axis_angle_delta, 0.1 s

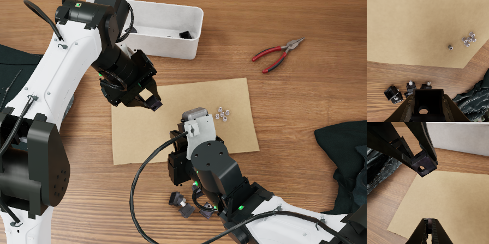R 333 27 135, 75 51 -41, 44 -86 -26, 7. L 409 77 141, -11 -47 -88, 53 -77 34, 25. Camera 6 -7 910, 42 2 -91, 1 -100 -2

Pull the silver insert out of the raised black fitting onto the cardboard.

right position: 0.7 -2.7 -0.3; rotation: -0.48 0.88 -0.01 10.6; gripper: 0.0
left position: 3.1 2.0 0.7; rotation: 0.37 -0.87 -0.32 14.4; gripper: 0.0
